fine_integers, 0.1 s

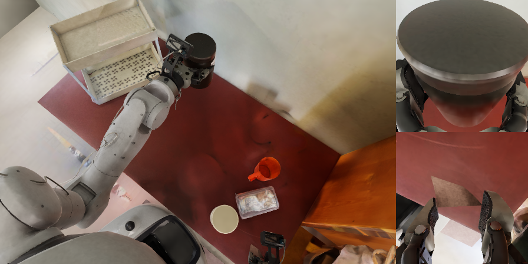R 291 -196 55, 14 31 -94, 60 -78 -17, 51. L 526 393 332, 94 25 -24, 26 -97 0, 96. Camera 232 51 966, 20 24 -95, 76 -65 0
29090,-19564,5463,-27233,-8818,-3360,5052,52558,39313,33165,-23371,-3064,-18263,9560

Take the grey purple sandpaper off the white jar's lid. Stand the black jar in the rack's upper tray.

28484,-19526,2543,-27430,-8293,-3170,3988,50813,44664,38364,-22382,-4339,-17990,5547
